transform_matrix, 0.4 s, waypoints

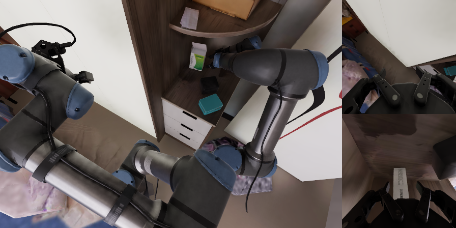R 623 -382 760, 35 60 -72, -84 53 4, 81. L 372 289 1102, 47 0 -88, 3 -100 2, 87. Camera -78 36 1648, 41 -10 -91, -24 -97 0
right matrix: -0.406 -0.845 0.348 0.623 -0.592 0.534 0.604 -0.382 -0.696 0.039 -0.717 0.760; gripper: 0.081
left matrix: 0.884 0.027 0.468 0.372 0.033 -0.999 -0.003 0.289 0.467 0.018 -0.884 1.102; gripper: 0.087

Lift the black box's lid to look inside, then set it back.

right matrix: -0.395 -0.910 0.124 0.520 -0.859 0.414 0.300 -0.346 -0.324 0.012 -0.946 0.771; gripper: 0.088
